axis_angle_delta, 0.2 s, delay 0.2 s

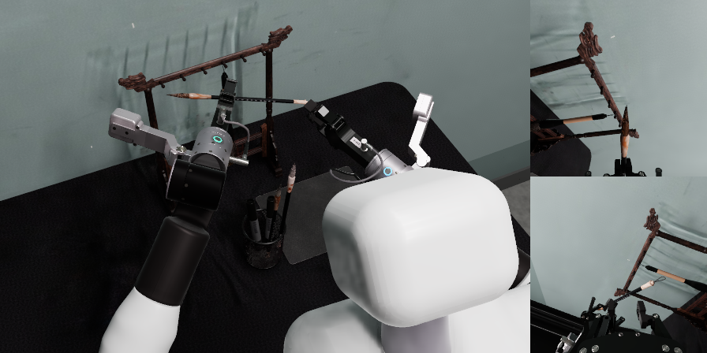R 497 -112 361, 90 40 14, 26 -24 -94, 29. L 569 19 377, 86 -44 -25, 12 -30 95, 6. Camera -249 264 1179, 60 -23 -76, -36 -93 -1

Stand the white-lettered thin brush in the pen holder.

right position: -2.1 -3.0 -3.4; rotation: -0.75 -0.56 0.35 18.1; gripper: 3.0
left position: -0.8 0.0 -0.7; rotation: 0.84 -0.37 -0.39 18.0; gripper: 0.0
